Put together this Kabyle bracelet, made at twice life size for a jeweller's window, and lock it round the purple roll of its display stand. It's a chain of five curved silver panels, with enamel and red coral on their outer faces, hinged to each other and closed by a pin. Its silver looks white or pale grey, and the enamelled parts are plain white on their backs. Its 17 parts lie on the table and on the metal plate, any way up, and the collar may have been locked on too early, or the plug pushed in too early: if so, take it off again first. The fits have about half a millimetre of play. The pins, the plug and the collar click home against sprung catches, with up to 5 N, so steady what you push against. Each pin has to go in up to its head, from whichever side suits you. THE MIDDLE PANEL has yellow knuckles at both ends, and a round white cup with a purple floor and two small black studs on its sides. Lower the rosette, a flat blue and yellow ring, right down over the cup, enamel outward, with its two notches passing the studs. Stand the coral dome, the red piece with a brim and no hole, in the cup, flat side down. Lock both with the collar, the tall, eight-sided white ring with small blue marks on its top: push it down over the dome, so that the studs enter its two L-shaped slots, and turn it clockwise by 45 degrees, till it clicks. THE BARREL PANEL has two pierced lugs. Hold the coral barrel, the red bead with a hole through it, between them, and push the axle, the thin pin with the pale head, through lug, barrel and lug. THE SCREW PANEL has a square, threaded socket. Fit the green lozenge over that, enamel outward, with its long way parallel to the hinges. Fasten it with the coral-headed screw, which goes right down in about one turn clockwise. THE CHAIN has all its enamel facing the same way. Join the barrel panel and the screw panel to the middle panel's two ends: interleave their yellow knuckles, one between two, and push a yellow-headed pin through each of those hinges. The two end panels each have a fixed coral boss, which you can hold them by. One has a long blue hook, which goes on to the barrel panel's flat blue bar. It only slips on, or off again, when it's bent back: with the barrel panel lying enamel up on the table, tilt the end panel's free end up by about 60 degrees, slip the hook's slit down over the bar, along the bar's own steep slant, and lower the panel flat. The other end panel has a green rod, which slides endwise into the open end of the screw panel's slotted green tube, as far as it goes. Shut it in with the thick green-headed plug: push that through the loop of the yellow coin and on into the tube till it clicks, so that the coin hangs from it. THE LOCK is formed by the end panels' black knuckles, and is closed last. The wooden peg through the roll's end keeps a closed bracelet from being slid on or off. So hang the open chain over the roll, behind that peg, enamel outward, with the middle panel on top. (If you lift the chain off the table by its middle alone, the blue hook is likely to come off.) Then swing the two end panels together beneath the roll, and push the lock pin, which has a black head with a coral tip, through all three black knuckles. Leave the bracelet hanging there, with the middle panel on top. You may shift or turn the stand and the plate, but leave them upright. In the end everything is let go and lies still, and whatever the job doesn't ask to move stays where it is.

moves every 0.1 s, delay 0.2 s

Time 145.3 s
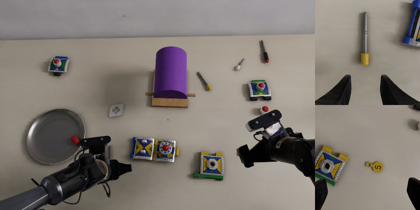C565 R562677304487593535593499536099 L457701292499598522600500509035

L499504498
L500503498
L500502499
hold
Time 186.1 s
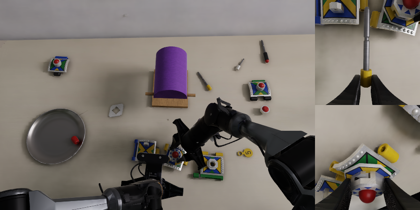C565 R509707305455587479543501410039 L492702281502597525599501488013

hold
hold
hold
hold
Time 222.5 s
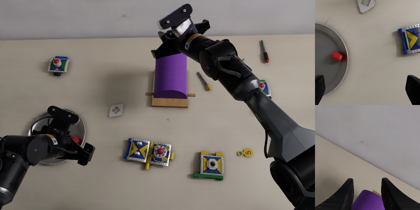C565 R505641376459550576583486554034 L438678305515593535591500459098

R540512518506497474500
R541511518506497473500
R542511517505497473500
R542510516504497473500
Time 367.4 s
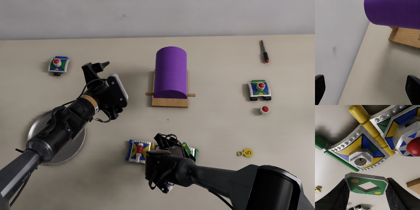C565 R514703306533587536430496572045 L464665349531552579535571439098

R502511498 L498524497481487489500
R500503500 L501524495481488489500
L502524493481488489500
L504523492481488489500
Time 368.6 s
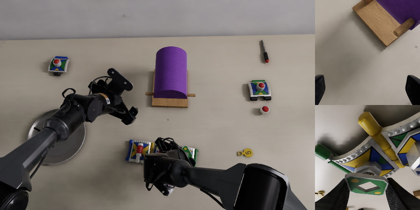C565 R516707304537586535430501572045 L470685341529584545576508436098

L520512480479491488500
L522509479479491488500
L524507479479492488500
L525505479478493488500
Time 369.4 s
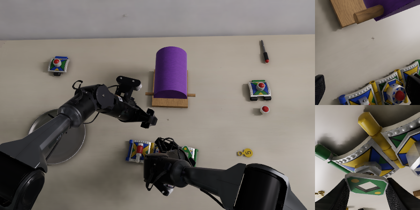C565 R515707304537586535430501572045 L485690329546588511583462459098

L523494481482496489500
L520493484485497491500
L512496489490498494500
L510496491492499496500
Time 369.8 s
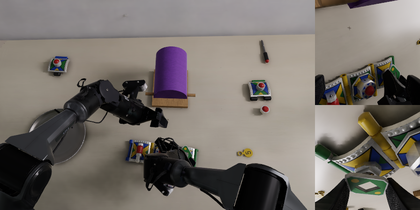C565 R515707304537586535430501572045 L492689324556583497579445473098

L508496492493500496500
L508495492493500496500
L508495493493500496500
L508495493493499496500
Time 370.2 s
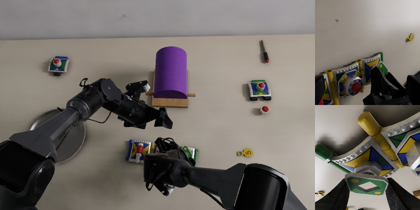C565 R515707304537586535430501572045 L495687322560580491577440479098

L508496493493499496500
L507496493493500496500
L505497494496500497500
L502498496
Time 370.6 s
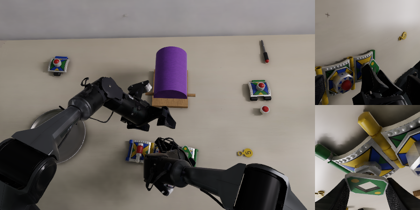C565 R515707304537586535430501572045 L498686320563576487575435485098

L501499497
L500500497
L499500497
L499500497
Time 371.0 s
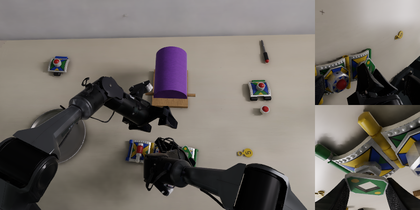C565 R515707304537586535430501572045 L499686320564575486574434486098

L499500497
L499500497
L499500497
L499500498
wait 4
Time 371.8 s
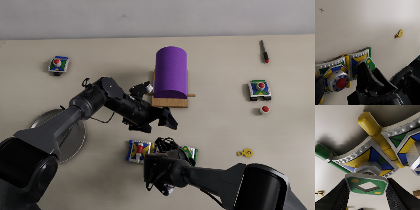C565 R515707304537586535430501572045 L499686319564575485574434486098

R500503500
R500506500
R500508500499500499490
R500507500
R500505500
R499502500
hold
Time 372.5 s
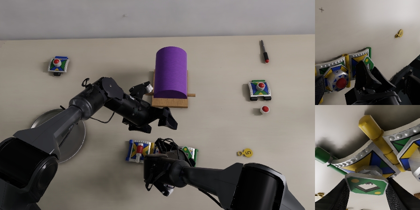C565 R516709304537586534430502572045 L499686319564575486574434486098

hold
hold
hold
hold
hold
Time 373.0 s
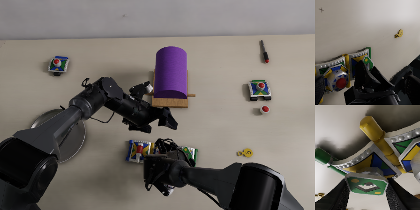C565 R516710304538586534430502572045 L499686319564575486574434486098

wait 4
R500501500
R500501501
hold
hold
hold
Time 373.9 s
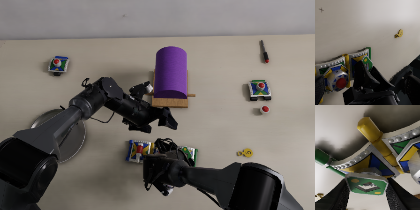C565 R515710304538586534430502572045 L499686319564575486574434486098

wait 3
R501502500
R501504500
R501506500
R502507500
R502506500
R500500500
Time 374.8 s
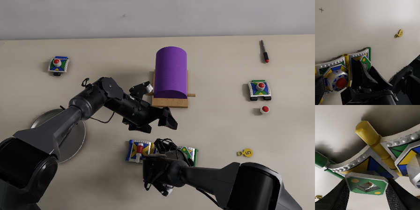C565 R515710304537586534430502571045 L499686319564575486574434486098

hold
hold
hold
hold
R503501500
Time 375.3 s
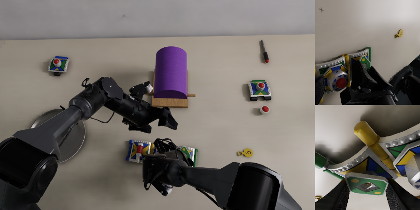C565 R515710305537586534430501571045 L499686319564575486574434486098

R505501500499499500490
R506501500499502500490
R506501500500504500490
R506501500500504500490
R506501499499502500490
R506501499499499500490
R506502499499496500490
R505502498499495500490
R504502498499494499490
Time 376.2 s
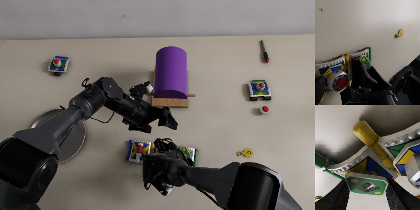C565 R515710304536587534430501572045 L499686319564575486574434486098

R504502499500497499490
R504502499500500499490
R504501499500503499490
R504501499499506499490
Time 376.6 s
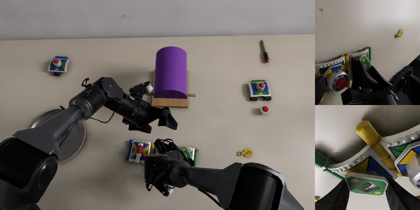C565 R515710304535587535428501570045 L499686319564575486574434486098

R504501499499506499490
R504501500500505499490
R504501500500501499490
R504501501500498499490
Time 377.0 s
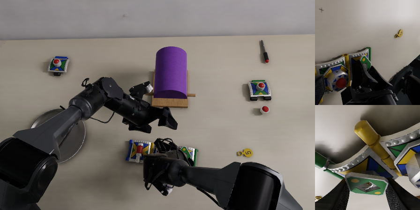C565 R515710305537587534431501572045 L499686319564575486574434486098

R504501500
R504502499
R504502499
R504502499
R504501499
R504501499
R503502499
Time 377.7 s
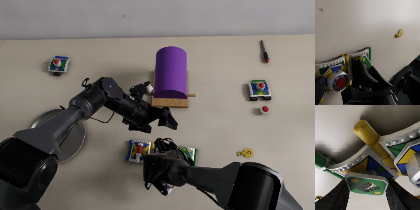C565 R515710305536587534430501572045 L499686319564575486574434486098

R503501499
R502501499
R502501499
hold
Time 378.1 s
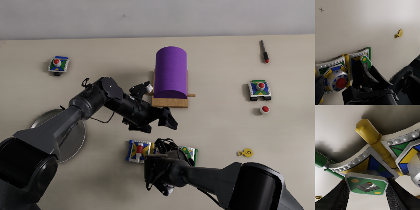C565 R515710304536587535430501571045 L499686319564575486574434486098

R500503500
R500505501
R500504501
R500500500
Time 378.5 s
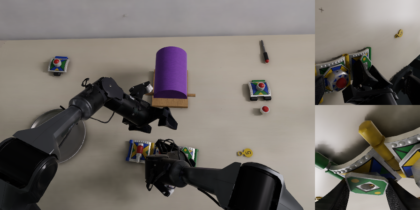C565 R516711304536587534429502571045 L499686319564575486574434486098

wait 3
R500500500500500500514
R500500500500500500514
R500500500500500500512
hold
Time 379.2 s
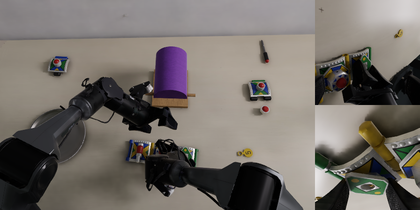C565 R516712304537586534429502571057 L499686319564575486574434486098

R498498501
R498498501
R493487496500499504500
R487475491500498507500
R483465487499497510500
R482462484499496510500
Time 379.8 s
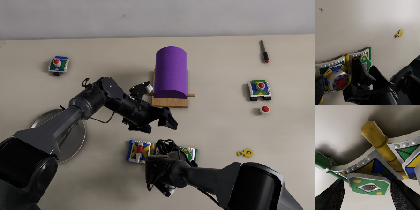C565 R515709304535587534429500571057 L499686319564575486574434486098

R487473488499497507500
R492484493499498504500
R496492497
R497494498
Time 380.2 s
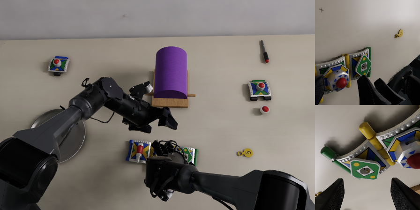C565 R511701300526590535427495568057 L499686319564575486574434486098

R497494498
R497495499
R497496499
R498497499
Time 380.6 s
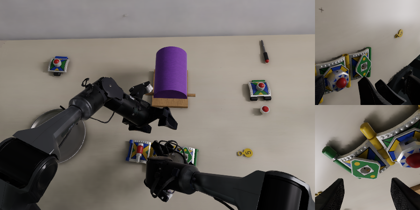C565 R511701300526590534427495568057 L499686319564575486574434486098

R499498499
hold
hold
hold
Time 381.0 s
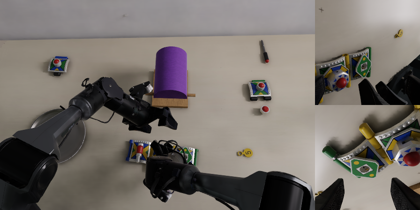C565 R511700300525590534427495568057 L499686319564575486574434486098

R512489497503506505493
R525477493506511511493
R536475491507517514500
R539479492507519515500
R535487499506520513500
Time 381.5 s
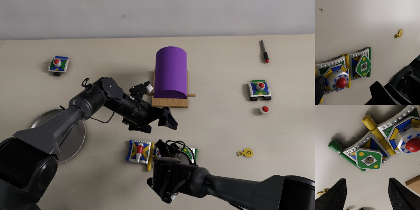C565 R517693297521591536434485574051 L499686319564575486574434486098

R532491505505522512500
R527496510503523511500
R524499513502524510500
R521502515500524510500
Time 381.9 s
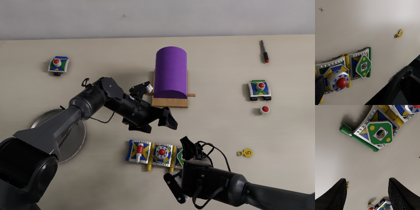C565 R527688297517591537455474585051 L499686319564575486574434486098

R519504515499525509500
R518505515498525509500
R517505516498525509500
R516504517498525509500
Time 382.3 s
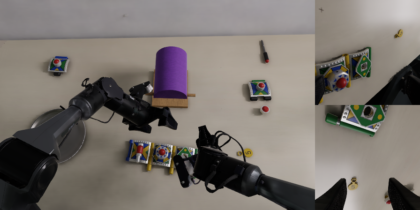C565 R534688301518593532482471594051 L499686319564575486574434486098

R515503519499525510500
R514503519500525509500
R515503519500525509500
R516504519500525509500
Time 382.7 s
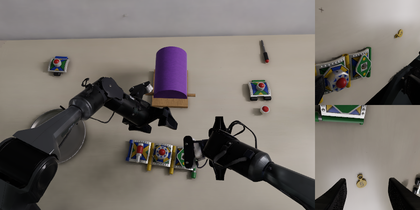C565 R540688306518595526510472596051 L499686319564575486574434486098

R517504519500525509500
R517504519500525509500
R518503519500526509500
R519503519501526509500
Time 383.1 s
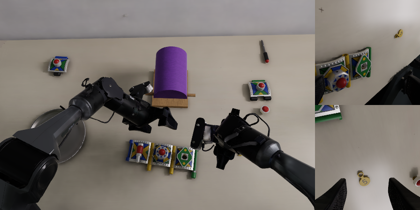C565 R546688311516597521537475589051 L499686319564575486574434486098

R519503519501526508500
R520503518501525508500
R521503518501525508500
R522503518502526508500
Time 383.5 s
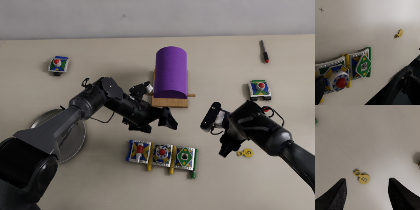C565 R553688316513598517562478576051 L499686319564575486574434486098

R523503518502526508500
R524502518503526508500
R525502517503526508500
R527502517503526508500
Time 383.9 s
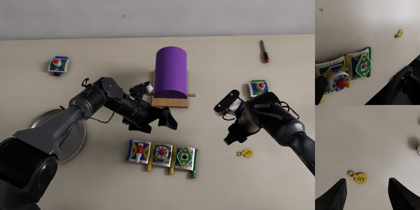C565 R560688321510598515581483556051 L499686319564575486574434486098

R529502518502526508500
R529503520502526507500
R529504522501526507500
R530508526499526507500
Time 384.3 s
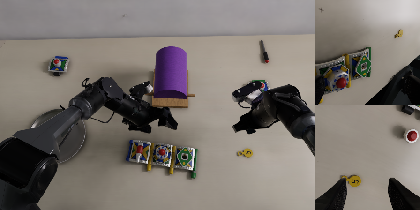C565 R569687325506599515594489531051 L499686319564575486574434486098

R531510530498526507500
R528515532495522506500
R524517530493518505500
R519517526492514504500
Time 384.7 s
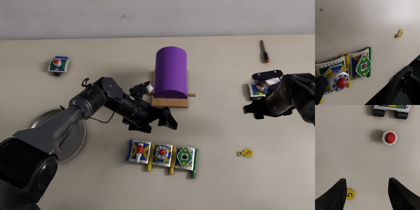C565 R579689335503599513600496505051 L499686319564575486574434486098

R516517519493512503500
R514516514494510502500
R512515511495508502500
R510513509496506502500
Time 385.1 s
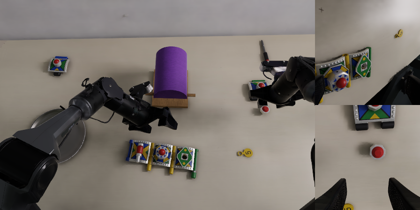C565 R583694342501600505600499494051 L499686319564575486574434486098

R509511507497506502500
R508510505497505501500
R508509505497505501500
R508509505497505501500
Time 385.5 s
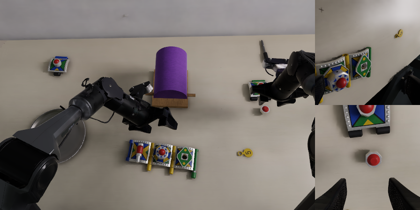C565 R585696345499600502599501490051 L499686319564575486574434486098

R508510505497505501500
R507508503498505501500
R506506501498504500500
R504505500499503500500
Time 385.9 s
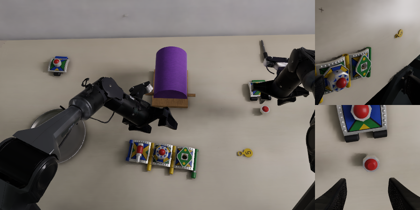C565 R587698347499600500599501487051 L499686319564575486574434486098

R504504500
R504505500
R504505500
R504504500
R502502500
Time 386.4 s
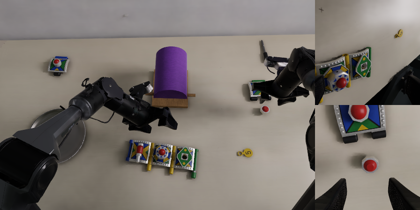C565 R587699347498600499599501486051 L499686319564575486574434486098

hold
hold
hold
R501516500
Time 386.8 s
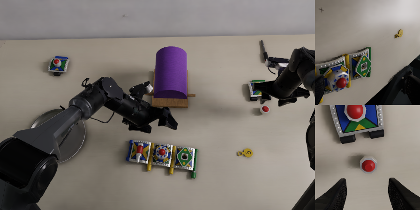C565 R588699347498600499599501485051 L499686319564575486574434486098

R501530500501500499500
R501539499502500498500
R500540499
R500530500
R500521501
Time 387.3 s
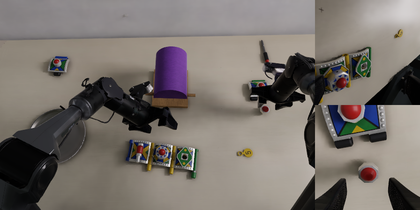C565 R588709346499600500599501483051 L499686319564575486574434486098

R500511500
R500506499
R500503498
R500502498
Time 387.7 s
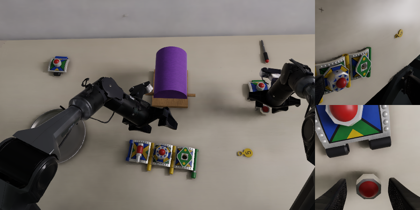C565 R588714347499600501599501483051 L499686319564575486574434486098

R500502498500498499460
R500502498500498499460
R500502499500499499464
R500501499500499499472
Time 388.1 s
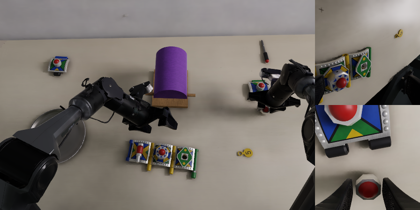C565 R588714347499600501599501483028 L499686319564575486574434486098

R500501499500499499472
R501501499500499499472
R500490499
R500478499
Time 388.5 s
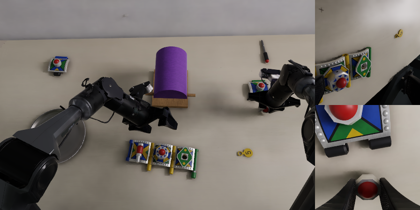C565 R588714347500600501599500484028 L499686319564575486574434486098

R500468499
R500460500
R500468503
R499479503
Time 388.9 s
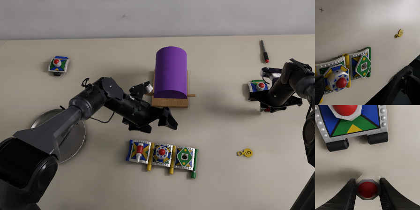C565 R588709346501600500599499485028 L499686319564575486574434486098

R499488502
R499491503
R499491503
R499491503
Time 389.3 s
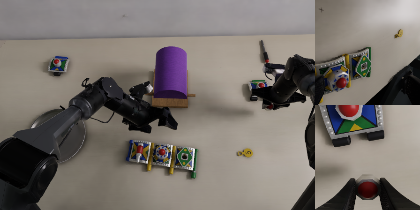C565 R588706346501600500599499485028 L499686319564575486574434486098

R499492503
R499495502
R499497501
hold
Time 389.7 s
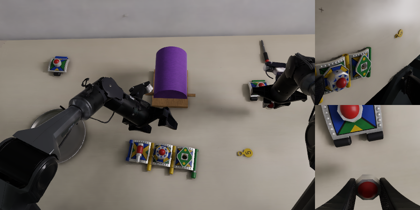C565 R588704346501600501599499485028 L499686319564575486574434486098

hold
hold
R488498500500492501490 L497502498501503504460
R476495499500484500490 L493505497502505507460
R467493497500477500490 L490506497503507509460
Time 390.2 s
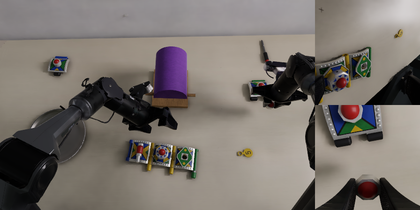C565 R588703346501600501599499485028 L498686319564575485574434486085

R463493495500474500490 L489506497504508510460
R464494492499474500490 L489505499505508510460
R464496489498474500490 L488504500506508511464
R464496487498474500490 L488504502506508511480
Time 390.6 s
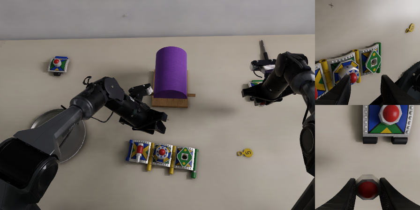C565 R577700347501600503599499511028 L495689318555582483579442478020

R465497486498473500490 L487503502506508511500
R466497485498473500490 L487504503506507511500
R466497485498473500490 L487504504506507511500
R467497483498474500490 L487505506506507511500
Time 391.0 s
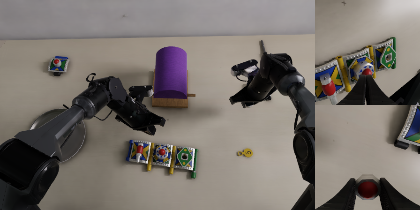C565 R566697345500600503592498539028 L490690318544588483582453468000

R467496482498474500490 L487505507506507510500
R469497481498474499490 L486508507506507511500
R469498480498474499490 L486510507506507511500
R471499479498474499490 L487512507506507511500
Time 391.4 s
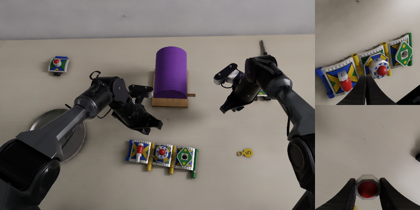C565 R555694341500600503577498564028 L486692319533593486584464460000

R472500478498474499490 L487514508506506511500
R473502478498473499490 L487516510506506511500
R473503478498473499490 L487518511506507511500
R474505478498473499490 L487519512507507511500
